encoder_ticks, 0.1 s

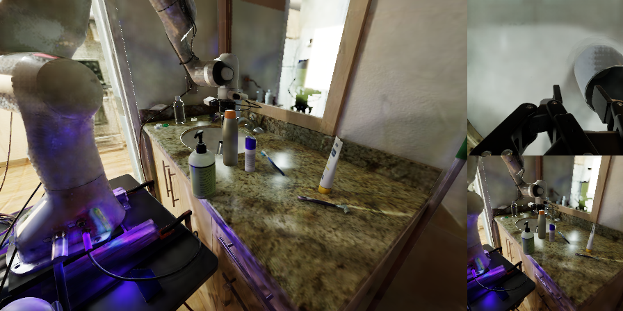R joints 20 26 -11 -114 4 133 36, 572 87 18, -10 -5 -99, 50 86 -10, 39. Camera -18 -507 327, 66 61 -44, 68 -73 2
2279,2343,1918,747,2092,3566,2457,39

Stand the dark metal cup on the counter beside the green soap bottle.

2260,2360,1932,791,2114,3547,2433,39
